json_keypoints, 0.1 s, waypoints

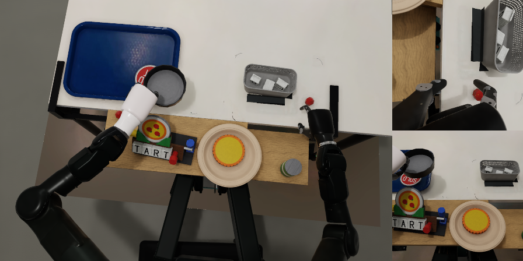R 560 -268 82, 32 30 -90, 94 2 34, 44, tips 0 95 184, 1 152 181, -8 100 123, -30 101 120, -51 110 120. L 545 234 193, 46 -10 -88, 71 -56 43, 1, tips 11 117 181, 11 137 181, 14 106 127, 37 110 123, 59 116 121. Camera 226 54 1233, 22 2 -98, 9 -100 0
{"right": {"points": [521.8, -304.5, 190.0, 529.6, -268.9, 71.3, 590.0, -267.5, 93.0], "thumb": [-0.5, 95.1, 183.7], "index": [0.7, 151.7, 181.2], "middle": [-7.9, 100.3, 123.4], "ring": [-29.8, 100.9, 120.1], "little": [-51.3, 110.0, 120.0]}, "left": {"points": [490.3, 246.1, 299.5, 552.6, 227.6, 198.1, 537.4, 239.6, 188.8], "thumb": [11.4, 116.6, 180.6], "index": [10.5, 136.6, 181.1], "middle": [14.4, 105.7, 127.1], "ring": [36.8, 110.2, 123.1], "little": [58.9, 116.0, 120.7]}}

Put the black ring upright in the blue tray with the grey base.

{"right": {"points": [562.4, -317.4, 185.4, 562.0, -282.7, 65.4, 629.1, -287.0, 84.2], "thumb": [-0.5, 95.8, 183.5], "index": [0.7, 150.7, 181.2], "ring": [-29.7, 100.9, 120.0]}, "left": {"points": [505.9, 281.5, 289.0, 569.1, 270.0, 187.1, 553.9, 279.6, 178.5], "thumb": [11.4, 116.4, 180.7], "index": [10.5, 136.4, 181.1], "ring": [36.8, 110.2, 123.0]}}
